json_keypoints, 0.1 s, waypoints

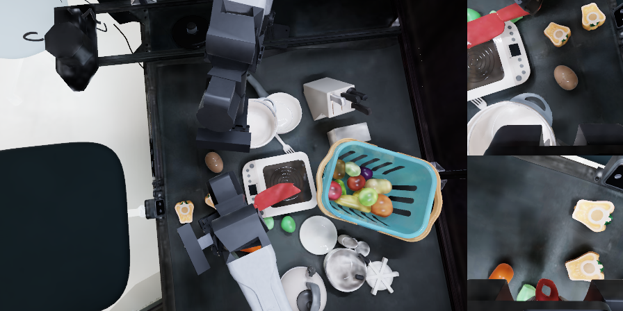R -124 -50 72, -27 -14 -95, -33 94 -4, 28. L -108 181 129, -9 -39 -92, -97 23 0, 7. Camera -119 31 704, 1 11 -99, 99 -14 0
{"right": {"points": [-91.6, -33.5, 186.2, -115.8, -72.4, 72.7, -131.6, -27.7, 70.7]}, "left": {"points": [-97.4, 227.7, 238.8, -121.5, 184.2, 128.7, -95.2, 178.0, 128.7]}}

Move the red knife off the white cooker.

{"right": {"points": [-92.0, -35.3, 202.2, -117.5, -71.4, 88.6, -131.4, -31.4, 86.9]}, "left": {"points": [-97.3, 226.6, 238.8, -118.6, 183.5, 128.3, -97.2, 178.5, 128.3]}}
